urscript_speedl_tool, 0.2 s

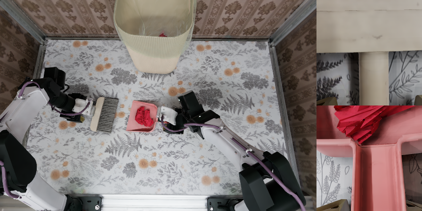R 33 735 114, -59 81 3, 18 9 98, 35. L -324 730 164, 24 97 -9, -15 -5 -99, 54. Camera 750, 0 97 25, 100 0 0

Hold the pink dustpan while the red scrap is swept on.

speedl(in_tool([0.002, 0.002, -0.003, 0.00, 0.00, 0.00]), a=5) # right
rq_move(157) # right
speedl(in_tool([0.000, 0.000, 0.000, 0.00, 0.00, 0.00]), a=5) # left
rq_move(108) # left
